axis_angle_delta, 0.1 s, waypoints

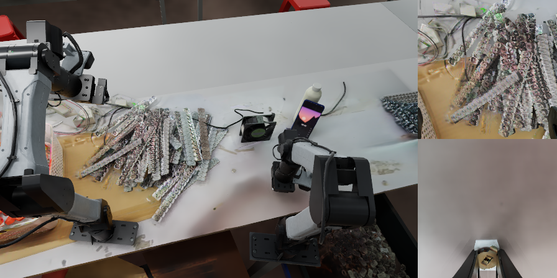R 206 -271 13, 0 0 -100, -100 1 0, 16. L 280 321 323, 49 0 -87, 0 -100 0, 98. Camera -192 -39 842, 57 3 -82, 8 -100 3

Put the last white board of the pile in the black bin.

right position: -0.3 -0.7 3.6; rotation: -0.03 1.00 -0.02 0.5; gripper: 1.0
left position: 0.0 0.0 0.0; rotation: -0.82 0.01 -0.58 0.1
